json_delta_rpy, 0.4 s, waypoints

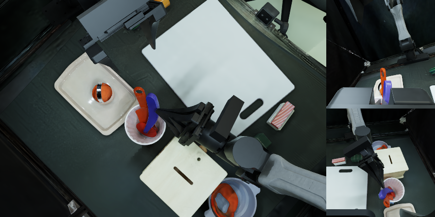R 66 -123 299, 16 75 -64, 98 -20 0, 73. L 98 -31 147, 13 -99 6, -91 -15 -39, 1. Camera 149 20 757, -10 -9 -99, -66 75 0

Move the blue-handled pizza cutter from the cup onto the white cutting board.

{"right": {"position": {"x": 0.0, "y": -0.1, "z": -0.2}}, "left": {"position": {"x": -17.9, "y": 13.2, "z": 3.0}, "rotation": {"roll": 3.3, "pitch": -2.6, "yaw": 9.6}, "grip": 0.55}}
